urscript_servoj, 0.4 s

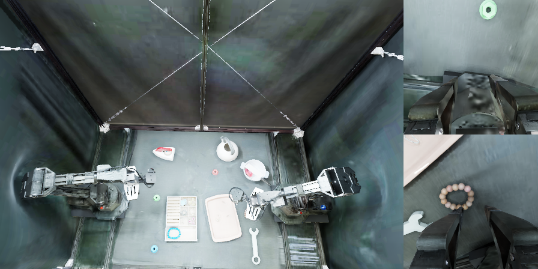R joints 7 -14 54 0 49 30, -31 -262 48, 0 0 -100, 93 -38 0, 26. L joints 12 -35 50 0 75 -2, 35 318 131, 0 0 -100, -98 -22 0, 40. Camera -221 12 1251, 44 -1 -90, 2 -100 2
servoj([0.1163, -0.2488, 0.9475, -0.0040, 0.8612, 0.5261]) # right
rq_move(149) # right
servoj([0.2040, -0.6110, 0.8801, 0.0030, 1.3045, -0.0347]) # left
rq_move(92) # left

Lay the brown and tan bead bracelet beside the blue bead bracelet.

servoj([0.1254, -0.1660, 0.9801, -0.0053, 0.7468, 0.5362]) # right
rq_move(148) # right
rq_move(90) # left
